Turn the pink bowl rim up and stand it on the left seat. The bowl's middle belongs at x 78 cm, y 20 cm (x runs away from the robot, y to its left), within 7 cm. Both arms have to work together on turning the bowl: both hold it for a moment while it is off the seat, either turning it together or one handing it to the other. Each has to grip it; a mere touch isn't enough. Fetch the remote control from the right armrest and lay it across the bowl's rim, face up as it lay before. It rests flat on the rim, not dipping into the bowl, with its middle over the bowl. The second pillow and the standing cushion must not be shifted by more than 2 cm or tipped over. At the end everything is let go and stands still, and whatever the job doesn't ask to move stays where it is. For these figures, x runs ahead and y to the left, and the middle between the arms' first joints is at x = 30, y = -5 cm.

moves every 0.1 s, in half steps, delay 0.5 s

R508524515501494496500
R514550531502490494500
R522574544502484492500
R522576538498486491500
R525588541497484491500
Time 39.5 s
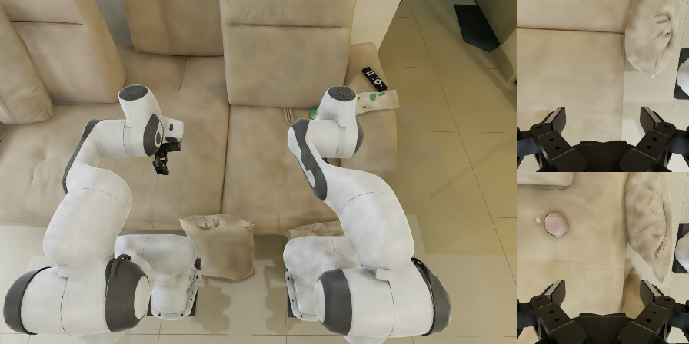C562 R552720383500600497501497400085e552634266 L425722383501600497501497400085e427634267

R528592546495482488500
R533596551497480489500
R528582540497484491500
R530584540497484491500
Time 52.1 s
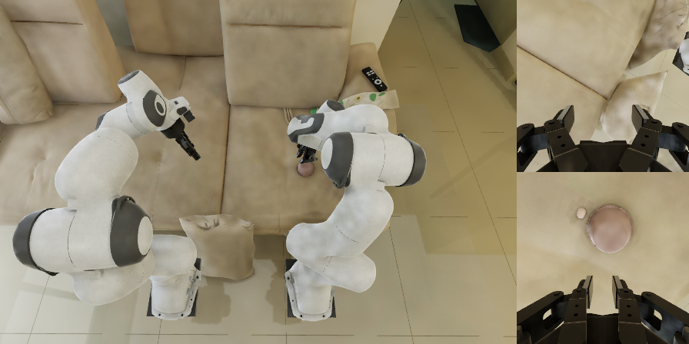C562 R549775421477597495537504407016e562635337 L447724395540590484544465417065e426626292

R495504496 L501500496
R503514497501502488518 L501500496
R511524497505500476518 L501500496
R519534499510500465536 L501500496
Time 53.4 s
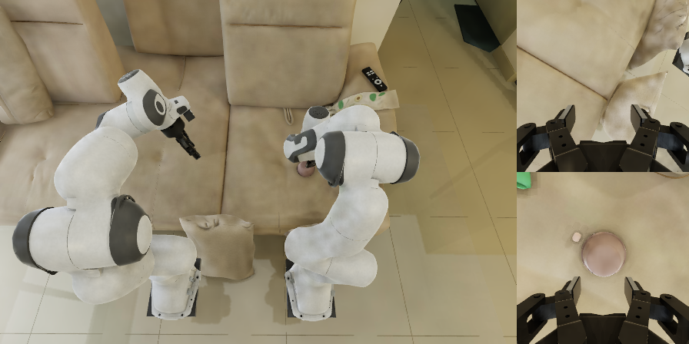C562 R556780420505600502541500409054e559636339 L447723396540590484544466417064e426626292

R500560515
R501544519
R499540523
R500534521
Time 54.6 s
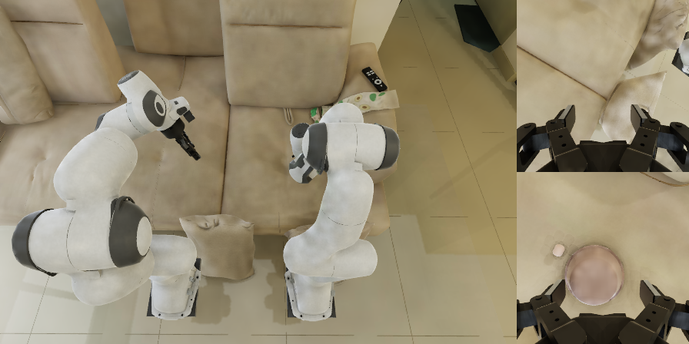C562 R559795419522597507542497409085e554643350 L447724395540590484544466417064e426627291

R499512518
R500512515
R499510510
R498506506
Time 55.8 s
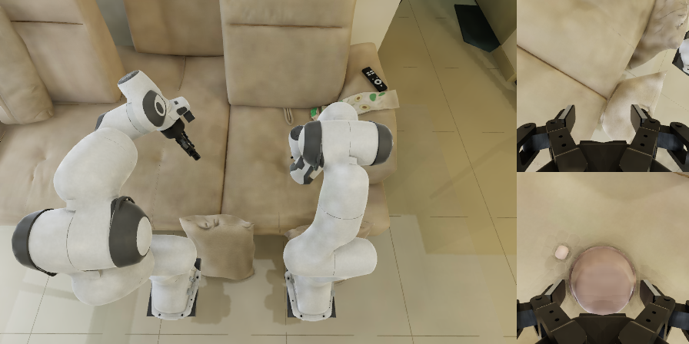C562 R559800422522597509542499409085e553647355 L447724395540590484544466417064e426627291

R501496498
R501496498
R501496498
R501496498
R501496498
R501496498
R501496498
R501496498
R501496498
R501496498
R501496496500500500460
R501496496500500500460
R501498496500500500460
R502498494500500500460
R502500494500500500460
R502500494500500500460
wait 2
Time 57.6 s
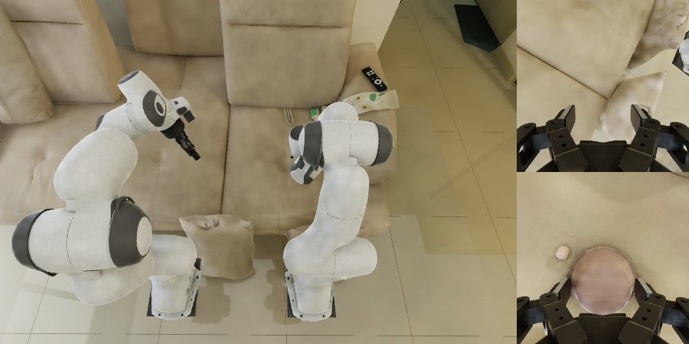C562 R559800422522597509542499409072e553646355 L447724395540590484544466417064e426627291

hold
hold
hold
hold
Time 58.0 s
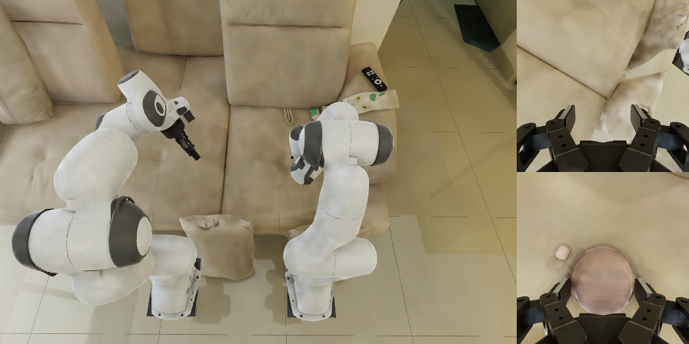C562 R559800421522597509542499409072e553646355 L447724395540590484544466417064e426627291

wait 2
R491472502498500506490 L512502508495492494500
R483444501497500512490 L525502514491484489500
R479434500496500513490 L530504517489482486500
R472420496490500520490 L543504525487476480495
R465416490486502527490 L553504532485472475495
R450422487482502539490 L559504540483468472494
R439428488481502544490 L560502543482466470500
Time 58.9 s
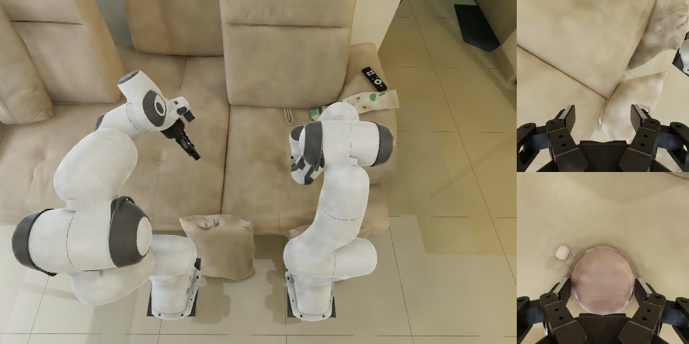C562 R558799422521597510541500409072e554645353 L447724395540590484545466418064e426626292

R433436488481502551490 L560502545482466470500
R428442489480502553490 L560502545480466469500
R424442496482502555490 L557500546480466469495
R420440503481502557490 L557500546482464470495
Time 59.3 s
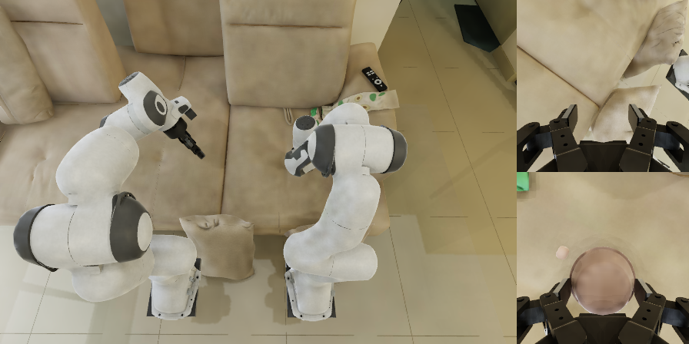C562 R554788423511599507539502408072e557640346 L451724396546587484552458425059e426626294

R416436510482502559490 L557498546482464470494
R412434514484502560490 L557498546481464472500
R410430515484502562490 L557498546481464472500
R408430516486502562490 L557498546483464472500
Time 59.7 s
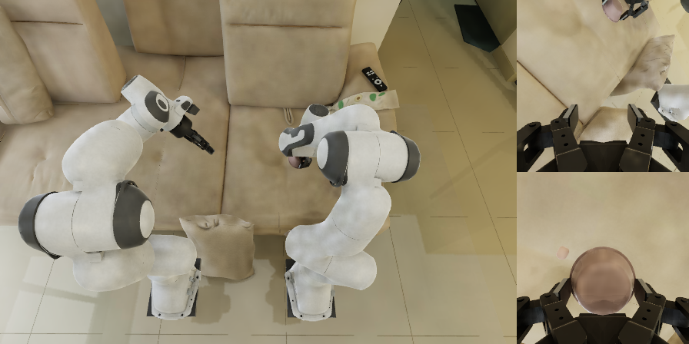C562 R545778421488599499535503406072e561636339 L459726400559580485558446439057e426626300

R405428518487502565490 L555498548484464470495
R404428522486504567490 L555500546484464470495
R403430523488504569490 L554502543481464472493
R402430527488504569490 L553504541481462472500
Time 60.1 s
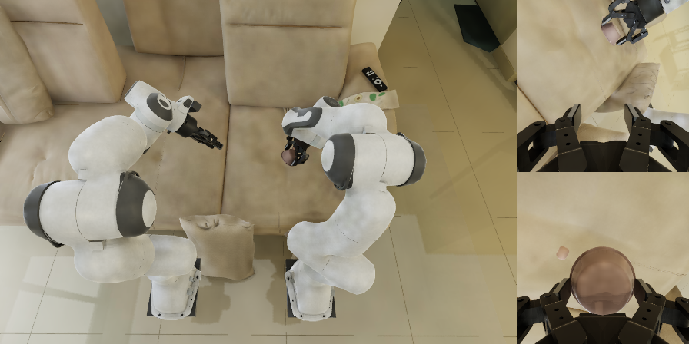C562 R536770420465593490531502405072e563635336 L466726404569571488560434454050e426626305

R401430531489504572490 L553504541483462472495
R402428534489506574490 L553504539483462472500
R406430535489506572490 L548502535485466475500
R416434536493506567490 L543502531486468477500
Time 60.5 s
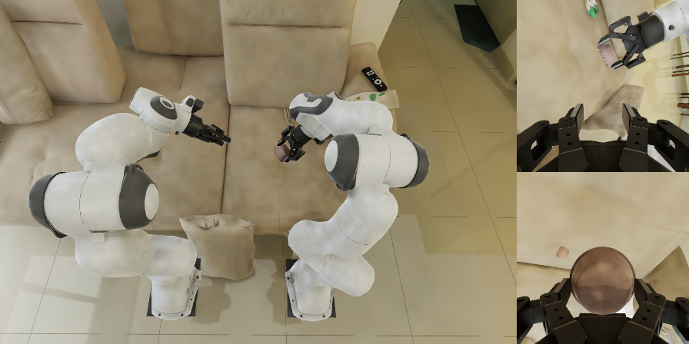C562 R526761418443581484527500404072e564635336 L474726409579562495558424471045e426626309

R427440537495506559490 L535500529487472480500
R444450535500504548490 L524500524492480485500
R450452535502504542490 L518498522493482488500
R454452534503504540490 L516498524495482488500
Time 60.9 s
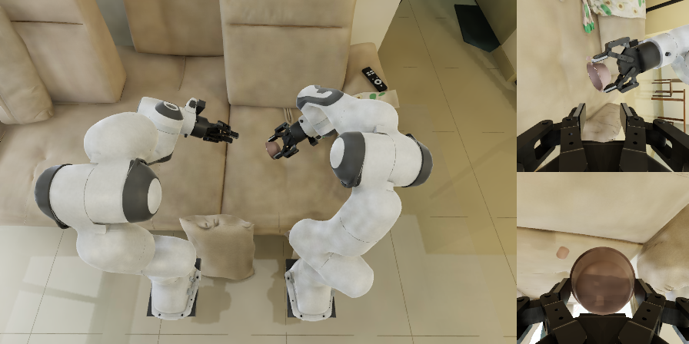C562 R515752418425563480524498403072e568637338 L481727414585552503552415487040e427627313

R457452533503504540490 L518496524496482486500
R459452534503504538490 L517498520497484489500
R461454532504504537490 L516500517497486489500
R463456533504504537490 L515500519497486489500
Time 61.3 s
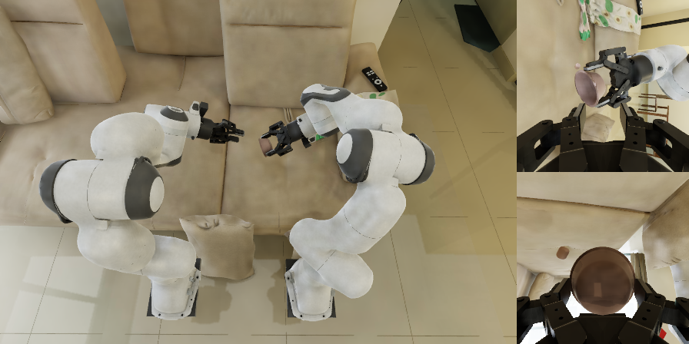C562 R508748418414547479522496402072e572639341 L486728416588546509547412498040e428627315

R463456533504506537490 L515498519497486489500
R467458534504506535490 L513498519497486491500
R471462533505504533490 L509498517498488491500
R476464532506504529490 L506498514500490494500
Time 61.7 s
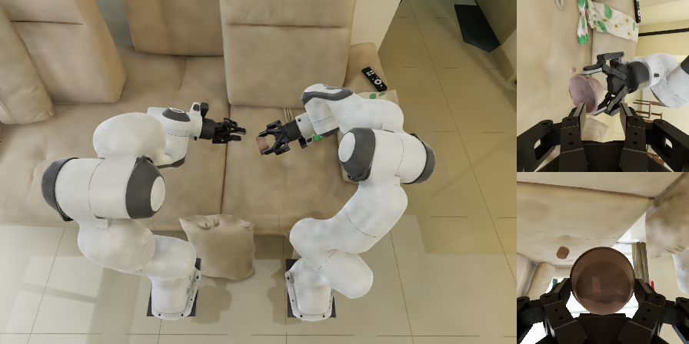C562 R505745418411540479521495402072e573641342 L488728418589544513544410503040e428627316

R480466534507504527490 L504498514502492494500
R480466534507504525490 L502498513502492494500
R480466534507504525490 L504496514502492494500
R480466534507504525490 L503498511502494494500
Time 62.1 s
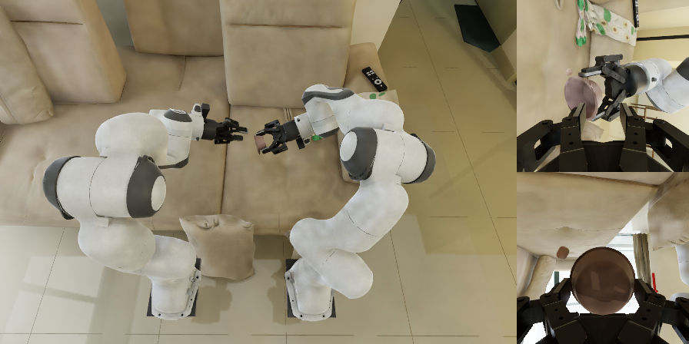C562 R502743418409535479520495402072e574641343 L489728418590542515541409506040e429627316

R483474528506502521490 L502500507
R490486520504502516490
R495498509502500509490
R498502501
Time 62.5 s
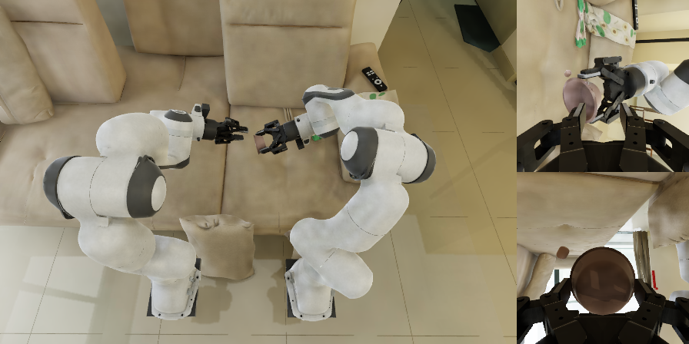C562 R502743419408533479520495402072e575642344 L490728419590541516540409508040e429627316

R497504497
R497500495
R499500496
R499498496
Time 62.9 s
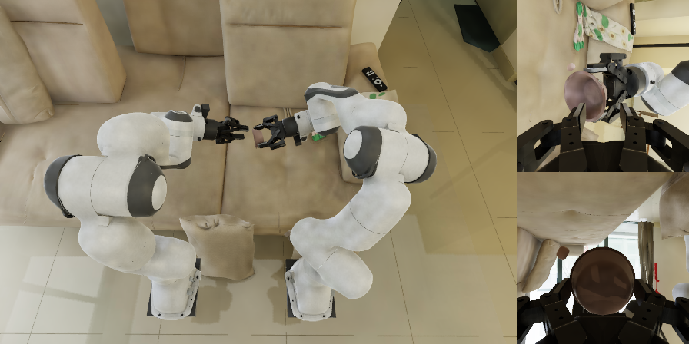C562 R500739423405525481519500402072e577644345 L490728420590539518538408509040e429627317

R501500496
R503500497
R504502495
R504502495
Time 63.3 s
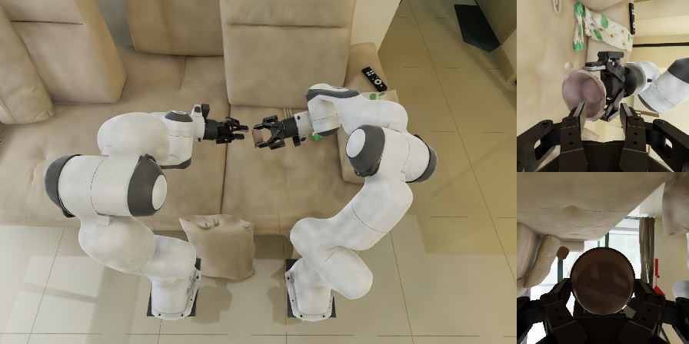C562 R500739423404522481519500402072e579646347 L490728420590539518538408508040e429627317

R504502495
R504502495
R504502495
R502504494
R502504494
R500506494
R500506494
R499504496
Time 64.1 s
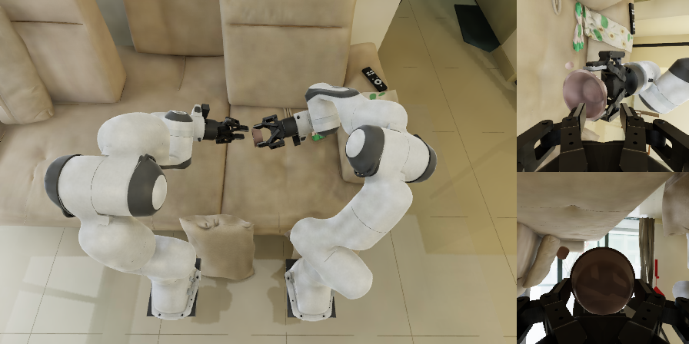C562 R499739423404523481519501402072e579645346 L490728420590539518538408508040e429627317

hold
hold
hold
hold
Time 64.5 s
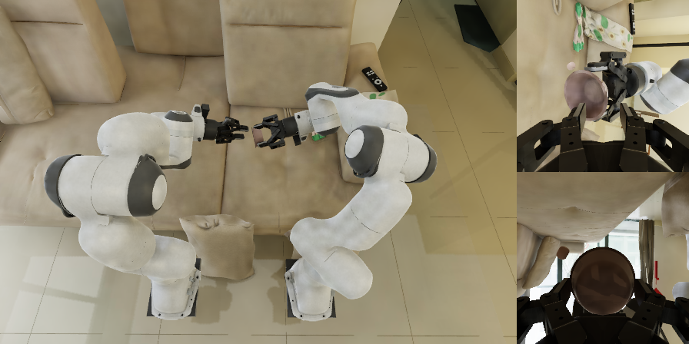C562 R500739423405524481519501402072e578645346 L490728420590539519538408508040e429627317

L520508504502500492500
L536514506502500486500
L539520508503500484500
L541528508501502490492
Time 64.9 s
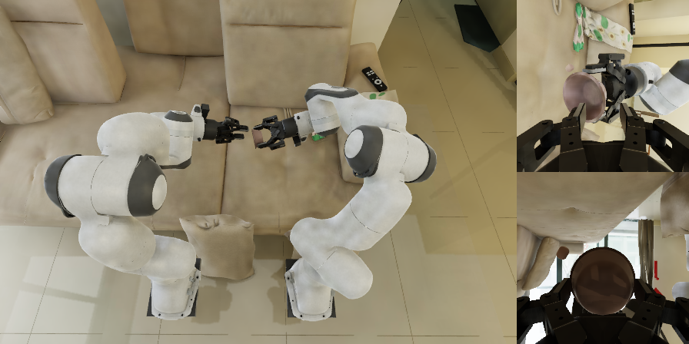C562 R500739422405524481519500402072e578645346 L490728420590539519538408508040e429627317

L541528510500502494492
L540522512501502496494
L538514513
L533512514
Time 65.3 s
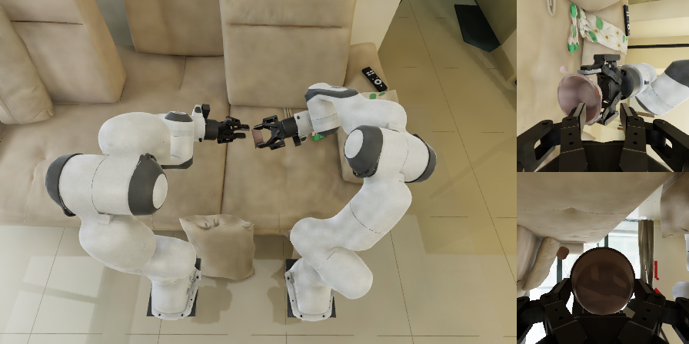C562 R500739422405524481519500402072e578644346 L492727421592535520534406507040e429628318

L531510515
L529512515
L527512514
L525514514
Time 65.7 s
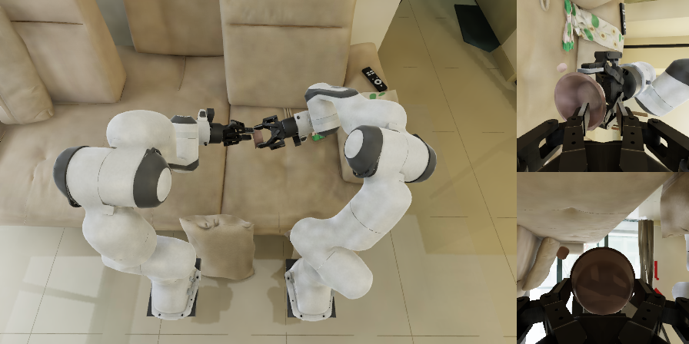C562 R500739422405524481519500402072e578644346 L496731421593531520530405506032e430629323

L521514513
L517512511
L515512513
L513510512
